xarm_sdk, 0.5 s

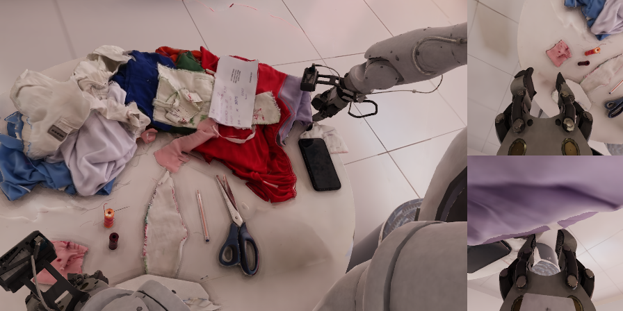R 473 -301 12, 18 18 -97, 71 -70 0, 40. L 222 463 168, 52 24 -82, 42 -91 0, 40. Camera 62 462 822, 36 -46 -81, -44 -85 28
right.set_servo_cartesian([472.9, -301.3, 12.0, 179.9, -15.0, 45.5])
right.set_gripper_position(283)
left.set_servo_cartesian([222.0, 463.5, 167.6, -179.9, -34.8, 25.1])
left.set_gripper_position(285)

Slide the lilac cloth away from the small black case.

right.set_servo_cartesian([462.0, -297.0, 14.2, 179.9, -15.0, 45.4])
right.set_gripper_position(280)
left.set_servo_cartesian([222.0, 463.4, 167.7, -180.0, -34.8, 25.1])
left.set_gripper_position(297)
